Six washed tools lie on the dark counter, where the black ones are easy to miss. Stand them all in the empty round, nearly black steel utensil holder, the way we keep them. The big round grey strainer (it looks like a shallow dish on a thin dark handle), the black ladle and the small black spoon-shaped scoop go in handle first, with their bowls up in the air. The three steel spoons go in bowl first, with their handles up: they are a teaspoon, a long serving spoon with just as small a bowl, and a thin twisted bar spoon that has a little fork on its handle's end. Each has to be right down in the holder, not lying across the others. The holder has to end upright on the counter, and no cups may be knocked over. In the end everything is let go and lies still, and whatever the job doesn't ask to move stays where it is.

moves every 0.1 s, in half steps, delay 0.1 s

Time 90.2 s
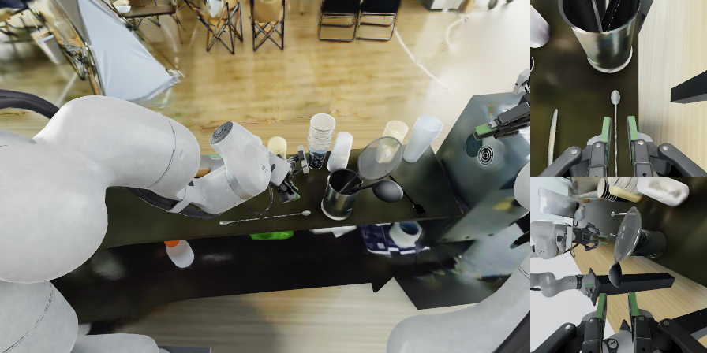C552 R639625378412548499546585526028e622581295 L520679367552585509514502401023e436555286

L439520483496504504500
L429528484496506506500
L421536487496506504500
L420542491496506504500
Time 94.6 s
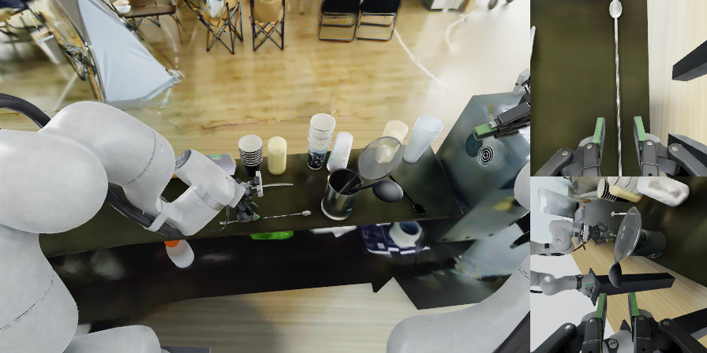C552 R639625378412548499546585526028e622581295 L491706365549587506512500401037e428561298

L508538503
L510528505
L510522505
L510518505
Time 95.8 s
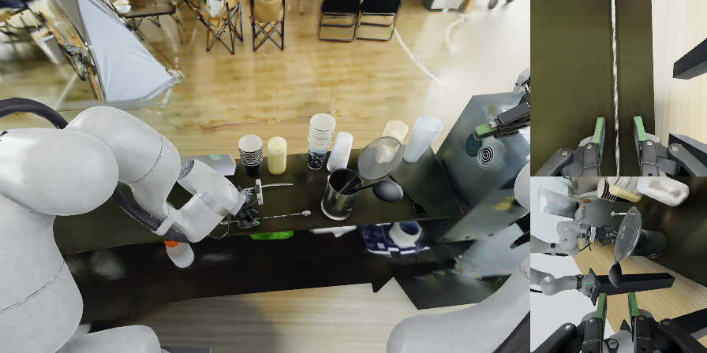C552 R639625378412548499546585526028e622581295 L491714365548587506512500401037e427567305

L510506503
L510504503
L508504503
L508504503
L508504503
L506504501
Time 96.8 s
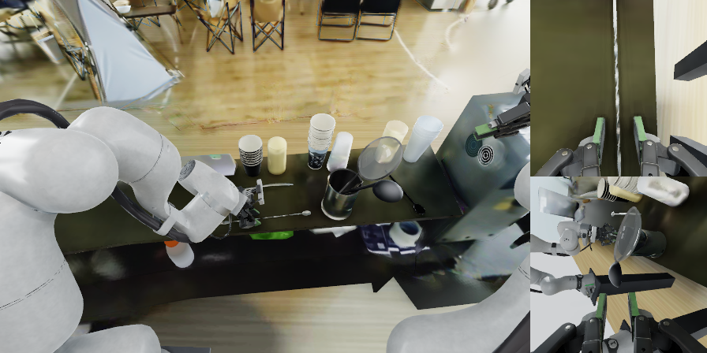C552 R639625378412548499546585526028e622581295 L492714366549587506512500401037e426568306

L500504498
L500504498
L500504498
L500504498
L500504498
L500504498
L500504498
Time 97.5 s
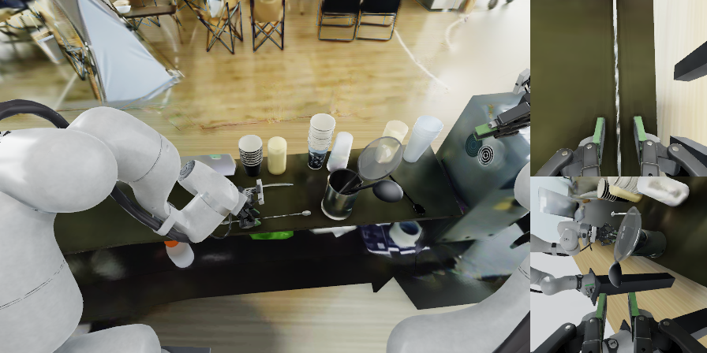C552 R639625378412548499546585526028e622581295 L492714366549587506512500401037e426568306

L500504498
L500500498
L500496498
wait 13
L498496500500500502464
L498496500500500502464
L498498500500500502467
L498498500500500502477
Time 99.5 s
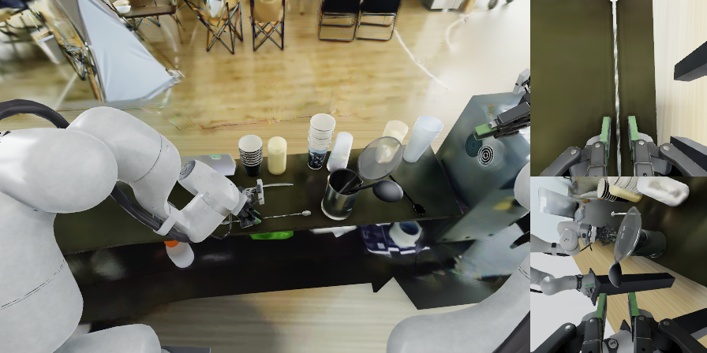C552 R639625378412548499546585526028e622581295 L492714366550587506512501401014e426568306

L496500500500500502487
L496500500
L494500499
L494500499
L494500499
L494500499
L494500499
L494500499
L494500499
L494500499
L496498500
hold
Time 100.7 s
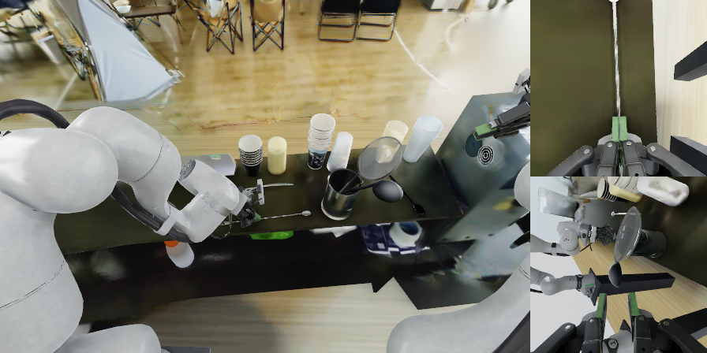C552 R639625378412548499546585526028e622581295 L492714366549587506512501401003e426567306

hold
hold
hold
hold
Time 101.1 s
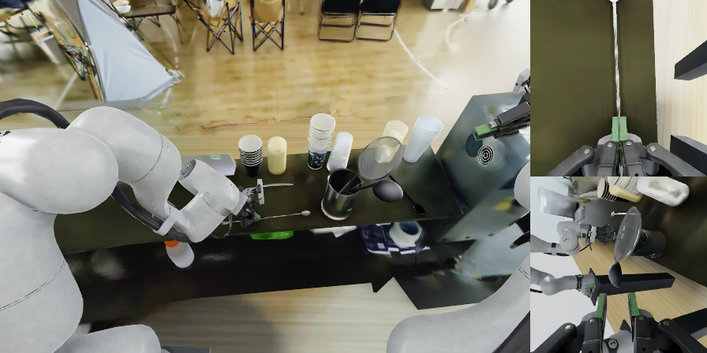C552 R639625378412548499546585526028e622581295 L492714366549587506512501401003e426567305

L506458499490490497498
L512418497480480494498
L520392500472470494498
L522382500468464493498
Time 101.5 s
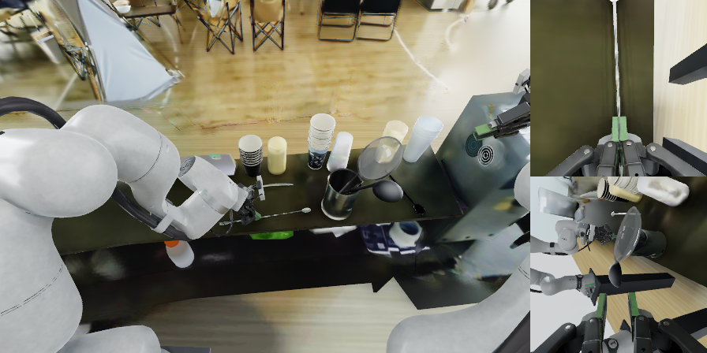C552 R639625378412548499546585526028e622581294 L493707366550586503519492402003e428563301

L526386496464462495498
L529396494462462495498
L532400497462460495498
L538402503460460495498
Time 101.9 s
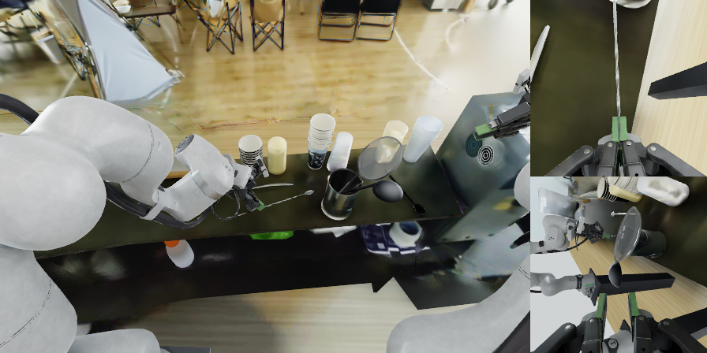C552 R639625378412548499546585526028e622581294 L497691365552586498538475411003e431556289

L545400508460460495498
L549398512460462495498
L555398517460462495498
L557398519460462495498
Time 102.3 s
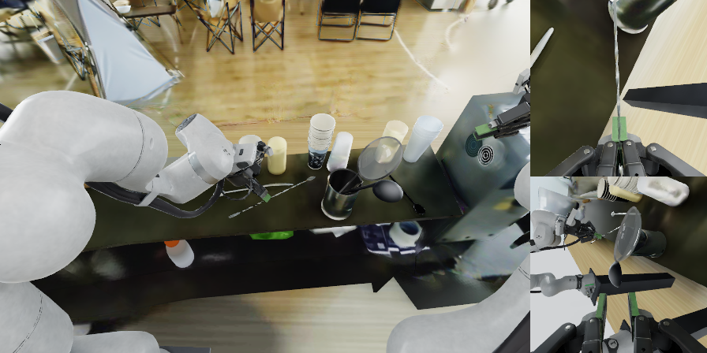C552 R639625378412548499546585526028e622581294 L504676365554584492555458428003e433553282

L560398521460462497498
L564400522460462497498
L568400524458462496498
L570402526458464496498
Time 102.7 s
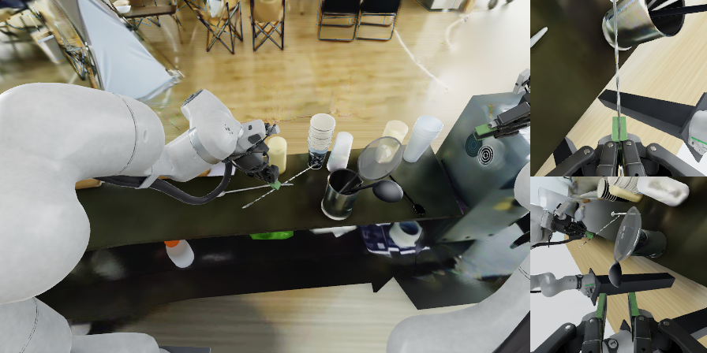C552 R639625378412548499546585526028e622581294 L512661366556582486568445451003e433551279

L572404528458464498498
L572406530458464498498
L576410533458464498498
L577414535456466498498
